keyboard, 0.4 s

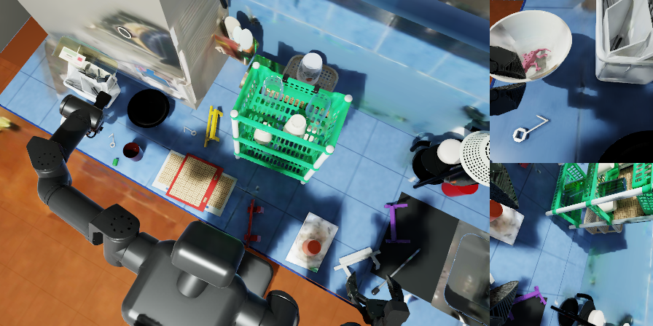R 388 1065 -45, 9 58 81, 99 0 -11, 95. L -665 1335 534, -37 90 22, 83 43 -36, 6. Camera 1435, 0 96 27, 100 0 0

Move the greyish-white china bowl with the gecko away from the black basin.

L> a19 f4 w9 q1 x6
